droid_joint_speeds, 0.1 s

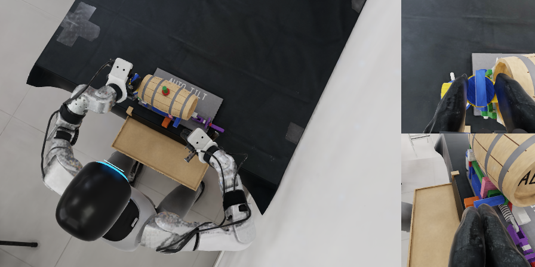R joints -46 -69 59 -11 55 3 33, 260 -37 116, 19 89 -42, 98 -21 0, 0. L joints -30 37 6 -20 -104 68 71, 332 173 144, 73 -4 -68, 4 -99 11, 27. Camera 101 -177 1220, 16 9 -98, 49 -87 0

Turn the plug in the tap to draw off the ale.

[0.00, 0.00, 0.00, 0.00, 0.00, 0.00, 0.00, 1.00, 0.04, -0.05, -0.01, 0.01, 0.18, 0.00, -0.14, 0.67]
